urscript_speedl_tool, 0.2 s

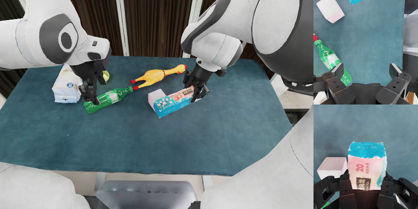R 151 596 518, -30 94 -17, 48 0 -88, 44. L -184 474 419, 16 99 0, -3 0 -100, 85. Camera 729, 2 79 62, 100 -2 0

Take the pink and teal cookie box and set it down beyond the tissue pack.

speedl(in_tool([-0.111, 0.001, 0.031, 0.12, -0.03, 0.33]), a=5) # right
rq_move(246) # right
speedl(in_tool([0.048, -0.007, 0.045, 0.05, 0.11, -0.02]), a=5) # left
rq_move(0) # left
